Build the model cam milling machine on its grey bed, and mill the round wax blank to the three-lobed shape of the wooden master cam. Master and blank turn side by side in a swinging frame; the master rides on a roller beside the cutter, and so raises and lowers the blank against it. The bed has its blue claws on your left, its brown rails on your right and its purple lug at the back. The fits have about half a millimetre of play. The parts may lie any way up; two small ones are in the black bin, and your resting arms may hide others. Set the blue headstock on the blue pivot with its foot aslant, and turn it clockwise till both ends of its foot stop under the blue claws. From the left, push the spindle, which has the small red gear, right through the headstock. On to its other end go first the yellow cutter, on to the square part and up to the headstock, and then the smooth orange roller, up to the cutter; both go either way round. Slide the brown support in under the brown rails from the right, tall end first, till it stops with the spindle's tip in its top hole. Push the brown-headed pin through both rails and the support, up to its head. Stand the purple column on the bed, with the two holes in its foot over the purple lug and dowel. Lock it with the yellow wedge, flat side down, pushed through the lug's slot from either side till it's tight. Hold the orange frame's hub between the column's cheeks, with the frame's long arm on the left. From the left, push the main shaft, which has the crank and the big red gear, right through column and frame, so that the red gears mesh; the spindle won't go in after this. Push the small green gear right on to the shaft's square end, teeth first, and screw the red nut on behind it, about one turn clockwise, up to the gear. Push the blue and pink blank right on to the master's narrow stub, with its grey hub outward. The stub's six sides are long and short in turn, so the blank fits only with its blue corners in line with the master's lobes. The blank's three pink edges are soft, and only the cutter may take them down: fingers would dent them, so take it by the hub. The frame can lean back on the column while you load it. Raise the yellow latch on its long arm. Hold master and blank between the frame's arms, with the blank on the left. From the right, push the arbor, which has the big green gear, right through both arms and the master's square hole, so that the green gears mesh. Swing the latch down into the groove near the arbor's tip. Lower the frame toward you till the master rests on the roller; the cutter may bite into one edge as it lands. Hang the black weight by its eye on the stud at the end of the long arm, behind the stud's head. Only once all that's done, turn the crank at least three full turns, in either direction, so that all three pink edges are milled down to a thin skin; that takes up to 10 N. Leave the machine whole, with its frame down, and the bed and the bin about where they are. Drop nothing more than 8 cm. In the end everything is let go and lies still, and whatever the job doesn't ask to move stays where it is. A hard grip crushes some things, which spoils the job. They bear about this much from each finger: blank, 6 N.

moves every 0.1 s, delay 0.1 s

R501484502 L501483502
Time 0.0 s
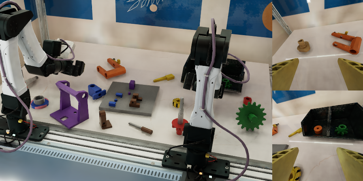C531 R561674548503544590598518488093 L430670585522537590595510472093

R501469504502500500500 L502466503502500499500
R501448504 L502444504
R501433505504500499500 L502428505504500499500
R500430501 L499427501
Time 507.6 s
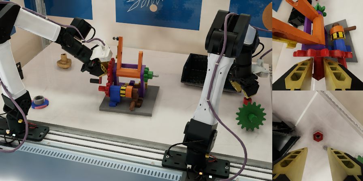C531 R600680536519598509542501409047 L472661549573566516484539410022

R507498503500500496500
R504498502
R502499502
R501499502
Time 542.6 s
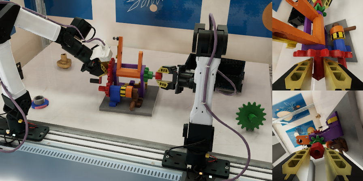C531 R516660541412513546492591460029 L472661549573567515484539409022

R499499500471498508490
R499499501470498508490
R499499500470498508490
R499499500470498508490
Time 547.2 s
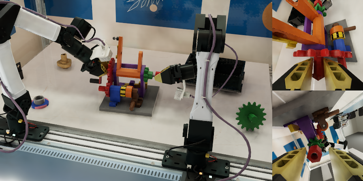C531 R515662540404525509483469407055 L472661549573567515484539409022

R504495508538500490500
R504493509539501490500
R504492509539501490500
R504492510539501490500
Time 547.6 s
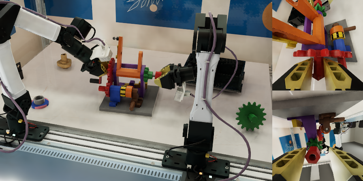C531 R514663539405526517482497402055 L472661549573567515484539409022

R504491512540501489500
R504491511540501489500
R504490511540501489500
R504489510540502489500
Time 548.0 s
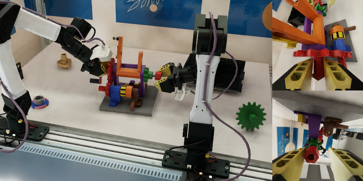C531 R515663539406526524482525405055 L472661549573567515484539409022

R504489510540502489500
R504488509540502489500
R503487508540501490500
R503487508540501490500
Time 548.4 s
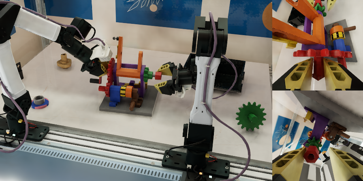C531 R515664540408523532484551416056 L472661549573567515484539409022

R503486507540502490500
R503486506540502490500
R502486505540502490500
R502485504539502490500
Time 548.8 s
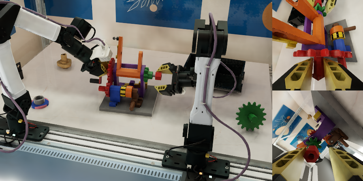C531 R515664540409520538486570430056 L472661549573567515484539409022

R502485504539502490500
R502487504539502490500
R502487506541502490500
R502487506542502490500
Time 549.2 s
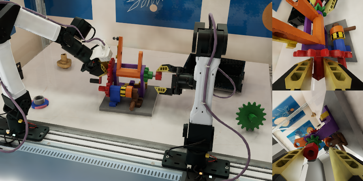C531 R515663540410513543490587452056 L472661549573567515484539409022

R502487505543503490500
R502486503542503490500
R502486502534503491500
R502485501526503493500
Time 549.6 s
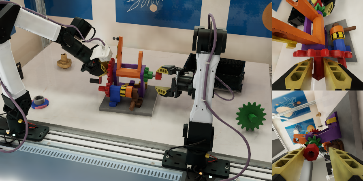C531 R515663541411506545495597477056 L472661549573567515484539409022

R502485501520503494500
R502486502518503495500
R502487501516503495500
R502487501516503496500
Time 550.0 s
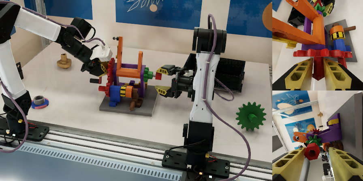C531 R515663541411505545496598481056 L472661549573567515484539409022

R502487502515503496500
R502487504513503497500
R502490504510503497500
R502492503507502498500
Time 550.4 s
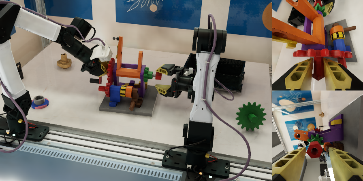C531 R515661540411503546498599489056 L472661549573567515484539409022

R501495503505502499500
R501496502503501499500
R501497501
hold
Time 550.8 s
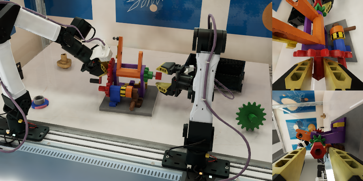C531 R515660541412502547500600495056 L472661549573567515484539409022

hold
R500499499500500499460
R499499499502500498460
R499499499502500498463
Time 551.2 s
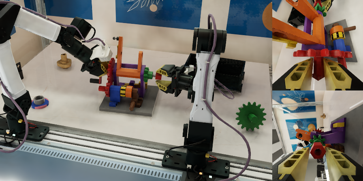C531 R515660541412502547500600495035 L472661549573567515484539409022

R499498499502500499469
R500498499501500499469
R500498499500500500469
R499498499
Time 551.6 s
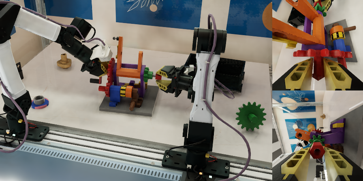C531 R515660541412503548502600497031 L472661549573567515484539409022

R499498499
R499498499
R500498499
hold
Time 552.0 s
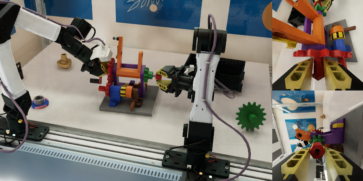C531 R515660541413503548502600496031 L472661549573567515484539409022

hold
hold
hold
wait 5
R499498500493499501490
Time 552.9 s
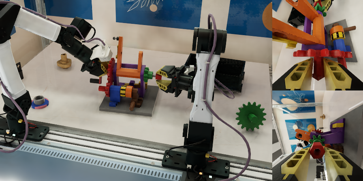C531 R516660541413503548501600496031 L472661549573567515484539409022

R499498500485499503490
R499498500479499505490
R499499501477498505490
R499499501475497506490
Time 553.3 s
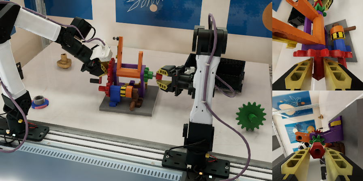C531 R516660541414509549498598479031 L472661549573567515484539409022

R499499501474497507490
R498499501473497507490
R498499501472497508490
R498499501472497508490
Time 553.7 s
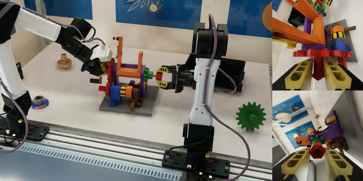C531 R516660541413515547494591458031 L472661549573567515484539409022

R498499501471497508490
R499499501471498508490
R499499501471498508490
R499499501471499507490
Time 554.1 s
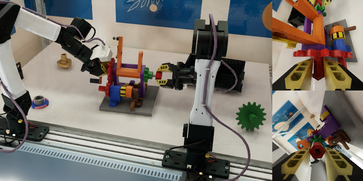C531 R516660541411521540489576436031 L472661549573567515484539409022

R499499501470499508490
R499500501470499508490
R498500501470498509490
R498500501470498510490
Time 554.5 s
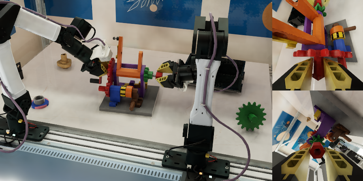C531 R516660541410528534485553416031 L472661549573567515484539409022

R498500501470498511490
R498500501470498511490
R497500501470498511490
R497500501470499512490
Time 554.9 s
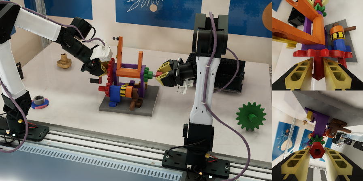C531 R516660541409531527483531407031 L472661549573567515484539409022

R497500501470499512490
R497500501469499512490
R497500500468500512490
R497500500468500513490
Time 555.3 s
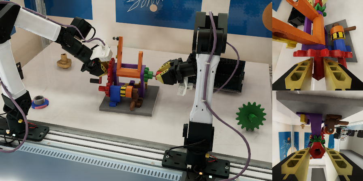C531 R516660542407533519482505402031 L472661549573567515484539409022

R497500500468500513490
R497500501467501513490
R497500501468501513490
R497500501468502513490
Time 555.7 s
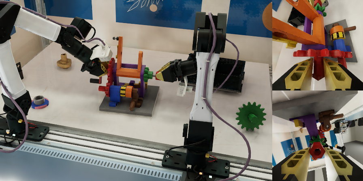C531 R516661542405531509483476405031 L472661549573567515484539409022

R497500500466502513490
R497500500474502511490
R497500500480502510490
R497500500486503509490
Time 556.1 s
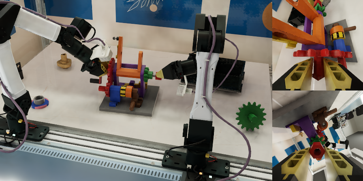C531 R516661542404529503484458411031 L472661549573567515484539409022

R497501500487503509490
R497501500488503508490
R497501500488503508490
R498500500489502507490
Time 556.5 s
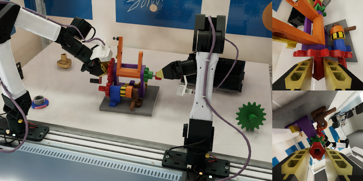C531 R515661542404526503485454412031 L472661549573567515484539409022

R499500500492502505490
R499500500495501503490
R499500500497501502490
R499500500498501502525
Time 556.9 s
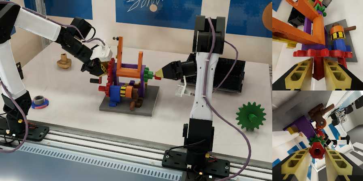C531 R515661542403523503485449415031 L472661549573567515483539409022

R499500500498500501525
R499500499499500501521
R500500498
R500500497
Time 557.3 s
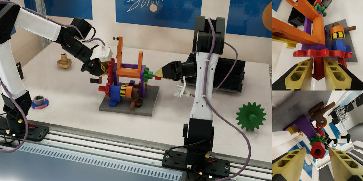C531 R515661542402521504485448416055 L472661549573567515483539409022

R500500497
R500500497
R500500497
R500500497
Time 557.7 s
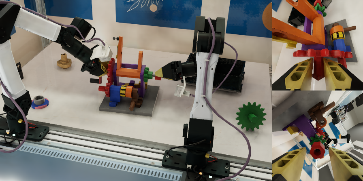C531 R515661542402521504486448416055 L472661549573567515483539409022

R500500498
hold
hold
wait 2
R501500498508499497500
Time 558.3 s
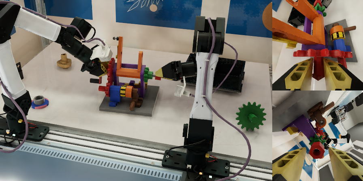C531 R515661542402521503486448416055 L472661549573567515483539409022

R501500498516500496500
R501499498523500495500
R501497500529500493500
R502495504533500493500
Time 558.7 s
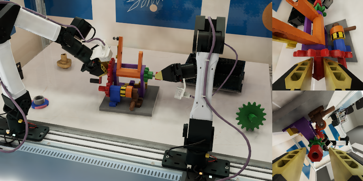C531 R515661540403524505485458411055 L472661549573567515483539409022

R502496506534500493500
R502498506534501493500
R502498507535501493500
R502497507536501492500
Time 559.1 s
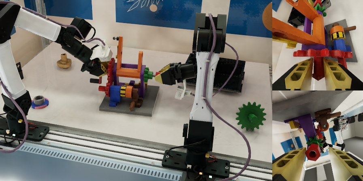C531 R515661539404526511483480403055 L472661549573567515483539409022

R502496510536501493500
R503495510536501492500
R503494510536501492500
R503493510536501491500
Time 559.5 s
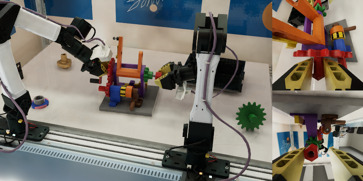C531 R515662539406528519483508402055 L472661549573567515483539409022

R503491510537502492500
R503491510538502492500
R503490510538502492500
R502488509537501492500
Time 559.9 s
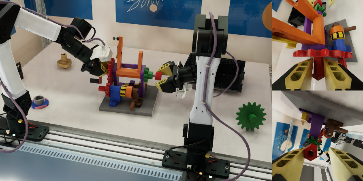C531 R515663539408529528483536408055 L472661549573567515483539409022

R502487508537501492500
R501486507538500492500
R501486506538500493500
R500487506538499493500
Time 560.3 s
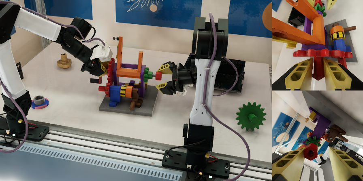C531 R516663539411527537486562423055 L472661549573567515483539409022

R500488505538499493500
R500490504536499493500
R499493504535499493500
R499493503530498494500
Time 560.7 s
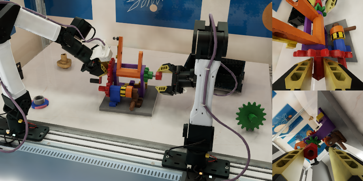C531 R516663539413521544490580440055 L472661549573567515483539409022

R499493503531498494500
R499492502533499493500
R499490502536498493500
R499488502537498492500
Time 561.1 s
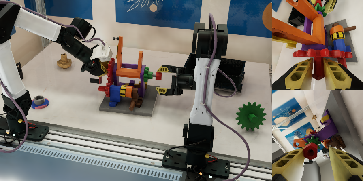C531 R516663540413515547493591458055 L472661549573567515483539409022

R498487502538497492500
R498485502539497492500
R497485501532497494500
R497484498525497495500
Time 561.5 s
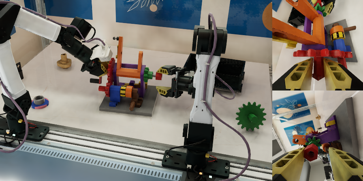C531 R516664542413508549498598480055 L472661549573567515483539409022

R497485496519497496500
R497486495516497497500
R497488495514497497500
R497489495513497498500
